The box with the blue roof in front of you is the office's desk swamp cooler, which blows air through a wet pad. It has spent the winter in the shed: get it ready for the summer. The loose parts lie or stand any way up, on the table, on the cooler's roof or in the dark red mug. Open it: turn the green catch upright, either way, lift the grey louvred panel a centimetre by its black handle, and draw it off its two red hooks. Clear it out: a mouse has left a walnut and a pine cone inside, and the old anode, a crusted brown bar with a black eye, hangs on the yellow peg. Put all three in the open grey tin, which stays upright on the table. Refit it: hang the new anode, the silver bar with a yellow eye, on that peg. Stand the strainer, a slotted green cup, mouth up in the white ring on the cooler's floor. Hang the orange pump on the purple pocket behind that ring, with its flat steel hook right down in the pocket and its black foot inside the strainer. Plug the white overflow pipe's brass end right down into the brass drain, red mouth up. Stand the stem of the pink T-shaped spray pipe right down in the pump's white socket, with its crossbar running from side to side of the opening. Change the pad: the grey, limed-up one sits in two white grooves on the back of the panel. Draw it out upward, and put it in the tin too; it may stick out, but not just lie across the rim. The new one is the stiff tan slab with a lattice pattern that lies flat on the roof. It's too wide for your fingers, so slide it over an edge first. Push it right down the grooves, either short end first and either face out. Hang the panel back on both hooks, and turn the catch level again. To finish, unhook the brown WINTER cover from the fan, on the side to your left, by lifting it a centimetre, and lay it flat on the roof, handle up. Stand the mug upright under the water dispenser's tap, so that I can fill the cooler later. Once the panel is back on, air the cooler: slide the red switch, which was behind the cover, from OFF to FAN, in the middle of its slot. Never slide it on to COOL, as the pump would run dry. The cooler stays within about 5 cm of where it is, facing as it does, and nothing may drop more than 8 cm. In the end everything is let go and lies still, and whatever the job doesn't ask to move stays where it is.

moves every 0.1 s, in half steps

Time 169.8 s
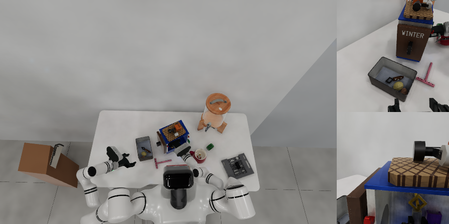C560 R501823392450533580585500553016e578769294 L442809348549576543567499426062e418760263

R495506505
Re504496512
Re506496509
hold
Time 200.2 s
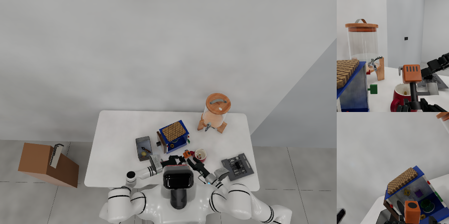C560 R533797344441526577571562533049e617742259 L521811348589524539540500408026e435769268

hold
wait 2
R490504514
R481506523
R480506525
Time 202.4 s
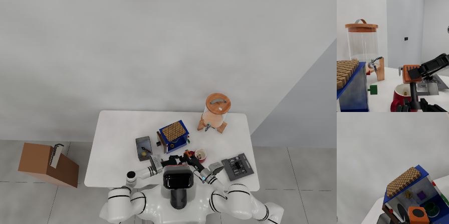C560 R527800352441526577571562533030e612750262 L521811349589524539540500408026e435769268

R500500500500500500471
hold
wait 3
L500500498502500498514
L500500498502500498513
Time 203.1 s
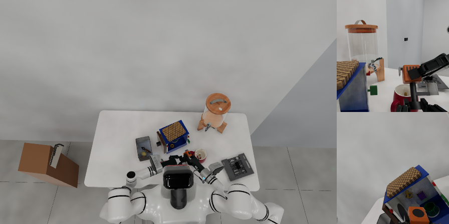C560 R527800352441526577571562533030e612750262 L522811348589523539540500408031e435769268

L500498500500500498511
hold
hold
hold
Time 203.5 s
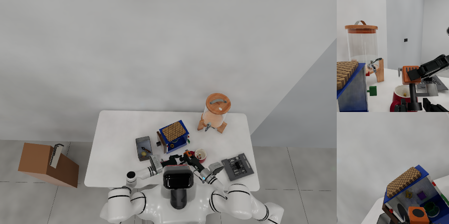C560 R527800352441526577571562533030e612750262 L522811348589523539540500408037e435769268

hold
L474494488
L447486474
L445490474
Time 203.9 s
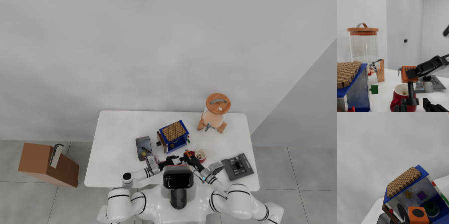C560 R527800352441526577571562533030e612750262 L515809346589522539540500408037e432767265

L454490481485502496500
L455486483474504488500e447480512
R486504516496500488490 L462486492471504484500
R475510534492502477490 L475492494465506483500
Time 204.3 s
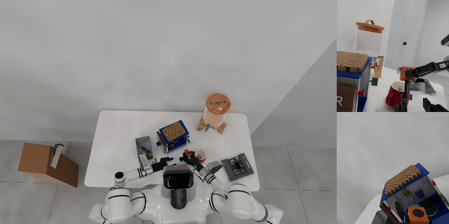C560 R526801355443531576575556534030e607752259 L508806343592521533538478410037e424764267

R470510551492502473490 L481488497467506483500
R475518561491500471490 L480490501469506485500
R490512542493502483490 L488494500480504491500
R509518541506492487490 L488492502480504491500
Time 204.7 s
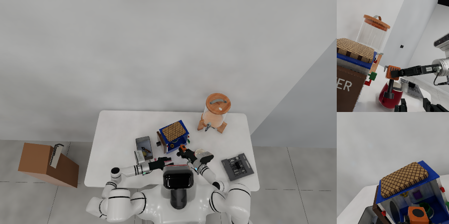C560 R521804364447543574583545533030e584763253 L504805343595518527532457415037e420763274

R519534546518478483490e619496599 L486490498470504487500
R527540544527478479490e655468633 L480488501465504485500
R524538535533480481490 L480486501465506485500
R509536517532490473490 L480486501465506485500
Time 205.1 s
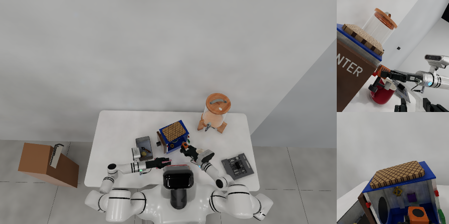C560 R526813371444537574583525550030e603760272 L500803343597514520524434429037e418761281

R496532511528506471490e455528487 L482486501465504485500
R475528506521518476490e398550443 L482486499465504485500
R473532510515524479490 L481484497465504485500
R467516536509516491490 L485484496470504489500
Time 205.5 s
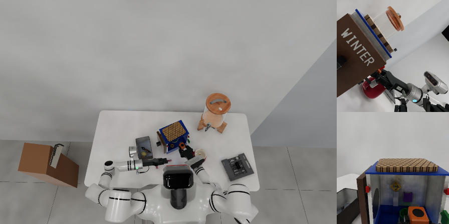C560 R521819374458534584590501544030e588767267 L497800343599508515515416448037e417760288

R469508558502508498490 L487488496476504492500
R471498569 L489490496479504493500
R473498545 L493492497485502494500
R475498547 L491488495481502495500
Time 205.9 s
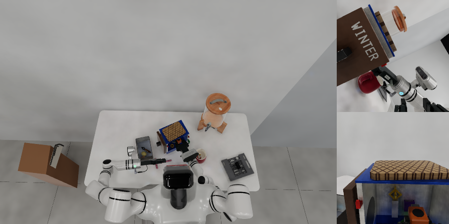C560 R516819385460534585591500542030e577770273 L494798342599505513510408461037e417759291

R473502557 L487486492472502492500
R472498553 L487488494479502493500
R482496525 L486484490474502492500
R495498507 L484478486466502491500
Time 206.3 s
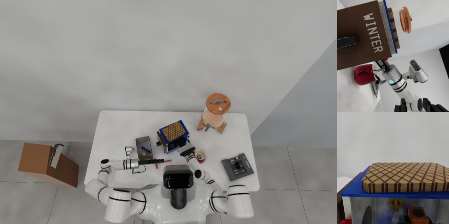C560 R512820392460534585591500543030e573771280 L492795341599502511504402481037e416758292

L479476483462502492500
L479472481462500492500
Re512498510 L481474481467498493500
Re514498514 L483478482475498496500
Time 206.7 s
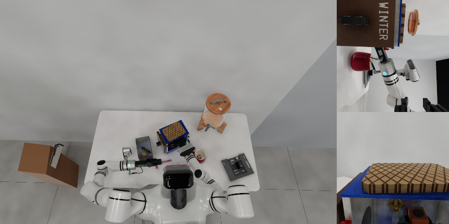C560 R512819392460534585591500542030e574771281 L488789337599499511498400506037e412756288

L488484486479498497500
L490490489486498498500
L492494489490498500500
L493492491488498500500
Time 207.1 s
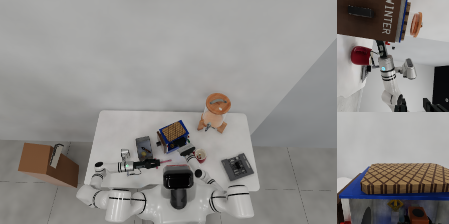C560 R512819392460534585591501542030e575771281 L487786335599499512497402517037e409754284

Re519496517 L494490491488498498500
Re521496519 L494490491489498498500e497500482
L494492489490500500500
L495496493494500499500
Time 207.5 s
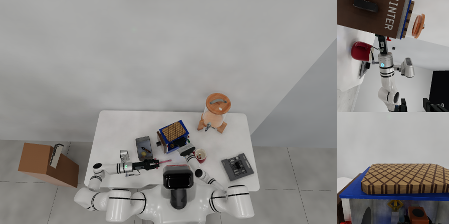C560 R512819392460534585591500542030e577771283 L486784333599498513495403524037e408753281

L497500496
Re512496512
Re512498512
hold
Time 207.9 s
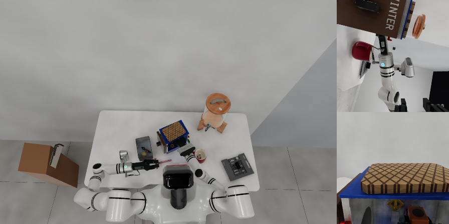C560 R512819392460534585591501542030e578770285 L485785333599498513495403525037e408753281

hold
hold
R494504515
R488508526
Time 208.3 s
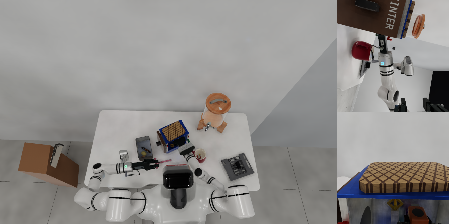C560 R511820394460534585591501542030e578770287 L485784333599498513495403525037e408753281

R488504524502500498490
R492508511
R499516504e508490537
R500518502e510490537
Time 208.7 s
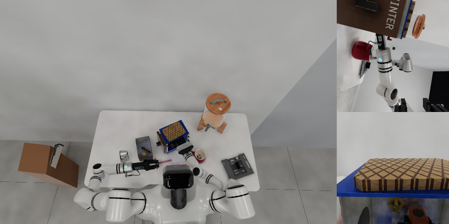C560 R510823396460534585591500542030e577769292 L485784333599498513495403525037e408753281

R501510504
R500512500
R502516498
R502518498
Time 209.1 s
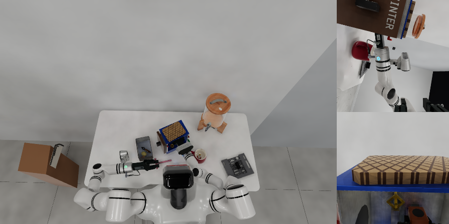C560 R510824397460533586591500542030e577768296 L485784333599498513495403525037e408753281

R502522498e498492525
R502516498e501494520
R502510498
R504506497
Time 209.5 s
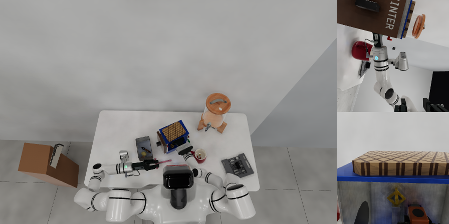C560 R510826397460533586591499542030e577767298 L485784333599498513495403525037e408753281

R504506497
R504506497
R504506497
R504506497
R504506497
R502506498
R502506498
R504506497
R504506497
R502506498
R502506498498500500514
R502506498498500500511
R502506500500500500509
R500496502
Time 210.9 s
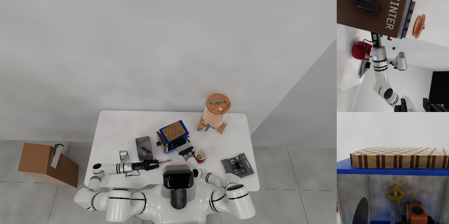C560 R510827396461534585591500542040e577767299 L485784333599498513495403525037e408753281

R498494502
R496496501
hold
hold
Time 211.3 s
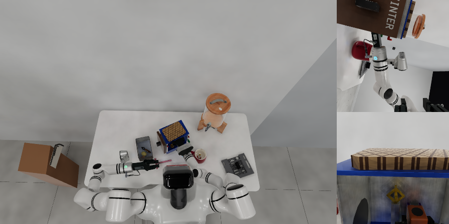C560 R510827396460533585591500542040e578767298 L485784333599498513495403525037e408753281

R512488474
R524480448
R526492457
R527498455
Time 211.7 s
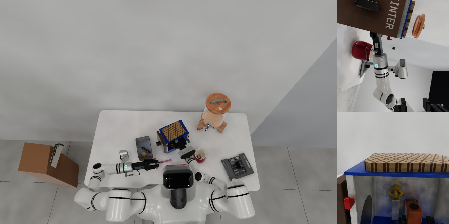C560 R513824389460533586591499542040e583768290 L485784333599498513495403525037e408753281

R528492445
R531494442
R527494455
R521496464e527492481
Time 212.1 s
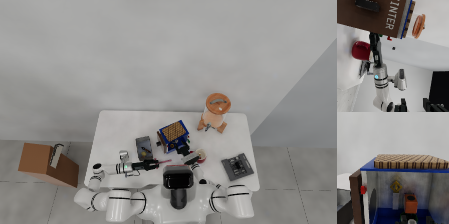C560 R518822379460533585591500542040e590767282 L485784333599498513495403525037e408753281

R516496471e522492488
R515498477
R511498480
R510498484
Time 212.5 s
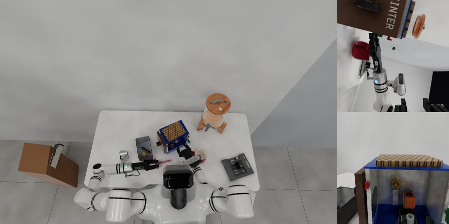C560 R520821375460533585591500542040e593766280 L485784333599498513495403525037e408753281

R508498485
R508498487
R508498487
R508498489
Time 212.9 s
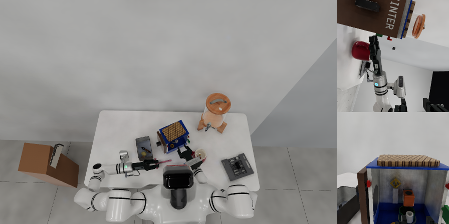C560 R521821372460533585591500542040e594765278 L485784333599498513495403525037e408753281

R505500493
R504500497
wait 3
R496498499e499500496
R483494497498494502500e502498502
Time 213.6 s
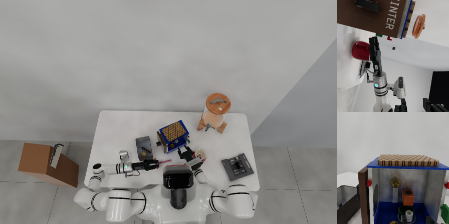C560 R521820371460533585590500543040e595765278 L485784333599498513495403525037e408753281

R465488493495486509500e510496513
R452484491494478511500e516492524
R439480487494472511500e519488531
R431478476492468511500e522486539
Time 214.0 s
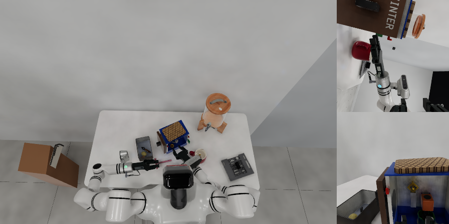C560 R511817368444534576582511556040e598763282 L485784333599498513495403525037e408753281

R430480467487464510500e526480547
R434486456483460505500e528476550
R445494448480458499500e529470554
R460500442477460494500e528466558
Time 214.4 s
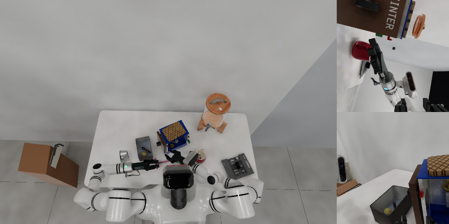C560 R498816358425541552563523574040e603758292 L485784333599498513495403525037e408753281

R481512442477462485500e526462559
R499516443473468480500e522456561
R523522454472474474500e520452562
R552532469482478460500e520438576
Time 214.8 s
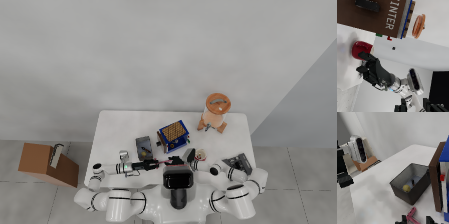C560 R500820347424560526552532579040e607751302 L485784333599498513495403525037e408753281

R573530486485482456500e517436570
R581522501489490457500e511444555
R595514521493502457500e508444549
R599504537499506456500e505444544
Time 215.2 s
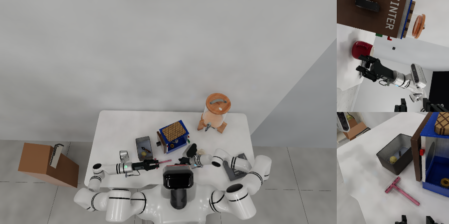C560 R517824348446582517559523578040e610739314 L485784333599498513495403525037e408753281

R599492549504508459500e502446540
R594482556507512465500e501450534
R586474557509516468500e498456529
R574470555510516472500e498462523
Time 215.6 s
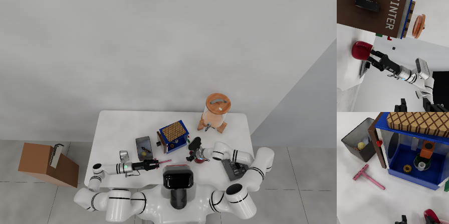C560 R536821358470592524570504571040e610729320 L485784333599498513495403525037e408753281

R558470547511512478500e497468519
R542474538510508486500e500476512
R524484523507504493500e501486506
R509492509e500494502
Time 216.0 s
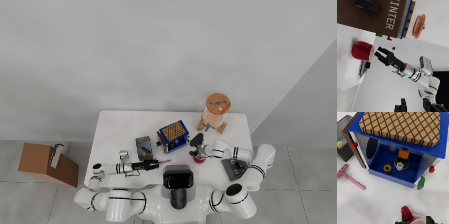C560 R543817364479593531574494567040e610725322 L485784333599498513495403525037e408753281

R502498502
hold
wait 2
R510496498493498493500
R517494495484496486500
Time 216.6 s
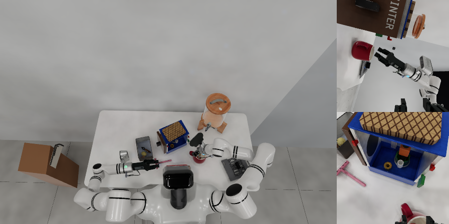C560 R544817363482595527573495568040e609723324 L485784333599498513495403525037e408753281

R524490498479494483500
R528490496477492481500
R530492495475492482500
R525494494475492482500
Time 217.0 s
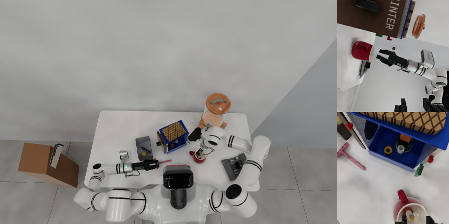C560 R551816362494599509567497574040e602717331 L485784333599498513495403525037e408753281

R514496496484496488500
R504504497493498495500
R503514495
R503516495495500497500
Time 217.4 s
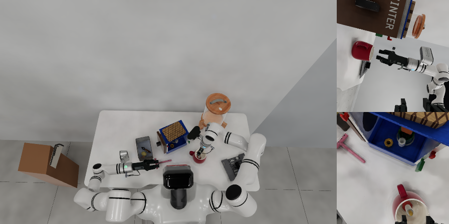C560 R552817362498600504566499575040e599717333 L485784333599498513495403525037e408753281

R502516498
R502514498496498499500
R502514498496498499500
R502512498
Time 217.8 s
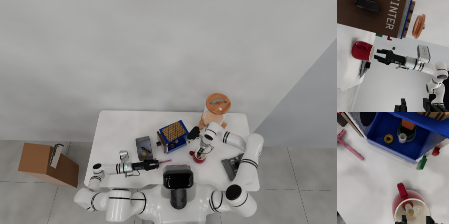C560 R553819361499600501566500576040e597719334 L485784333599498513495403525037e408753281

R500506498
hold
hold
hold
hold
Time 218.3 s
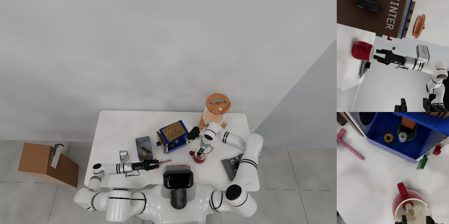C560 R553820361500600501566500576040e597719334 L485784333599498513495403525037e408753281

R500518498500504498479
R499532496500508498479
R499536496498508498486
R500520498
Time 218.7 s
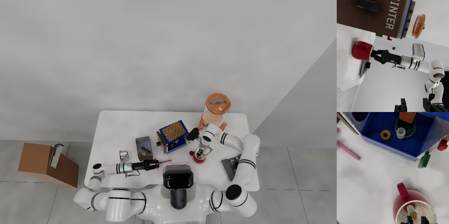C560 R553825361501600500569499573019e595722334 L485784333599498513495403525037e408753281

R500514500
R500516500
R500518500
R500516500
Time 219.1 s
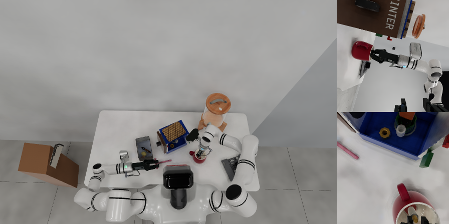C560 R553828361501600500569499572019e594724334 L485784333599498513495403525037e408753281

R500516500
R500516500
R500516498
R500510500
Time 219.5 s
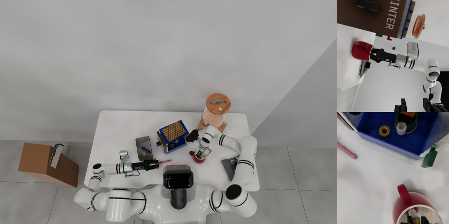C560 R553831361501600500569499572019e594726334 L485784333599498513495403525037e408753281

hold
hold
hold
R498500500500502500482
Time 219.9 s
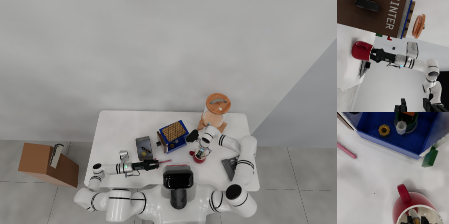C560 R553831361501600500569500572017e593726334 L485784333599498513495403525037e408753281

R500500500500502500482
R500500500500500500486
R500498500500500500486
R500498500500500500486
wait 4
R500500500500500500514
hold
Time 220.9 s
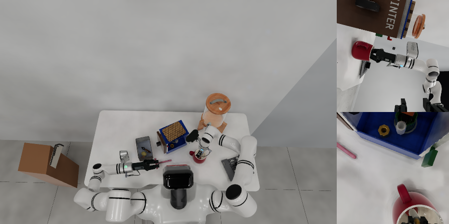C560 R553831361501600500569499572019e593726334 L485784333599498513495403525037e408753281

hold
R500500500500500500496
hold
hold
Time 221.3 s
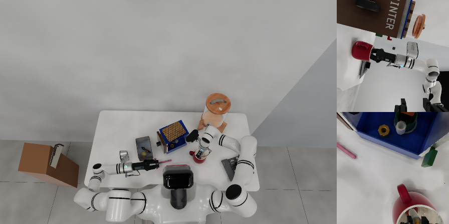C560 R553831361501600500569499572020e593726334 L485784333599498513495403525037e408753281

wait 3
R500498500
R500494500
R500496500
hold
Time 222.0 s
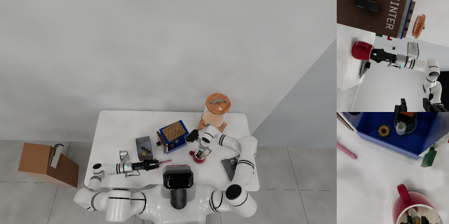C560 R553831361501600500569499572020e594726334 L485784333599498513495403525037e408753281

hold
hold
R500500500500500500481
R500500500500500500481
R500500500500500500491
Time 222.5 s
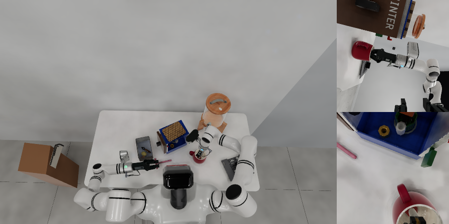C560 R553831361501600500569499572009e594725334 L485784333599498513495403525037e408753281

R500500500500500500492
R500500500500500500492
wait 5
R500476500 L521500503498500500508
R500452500 L541500506498498500508
R499434504 L531500501500498500505
R501428504 L508502499
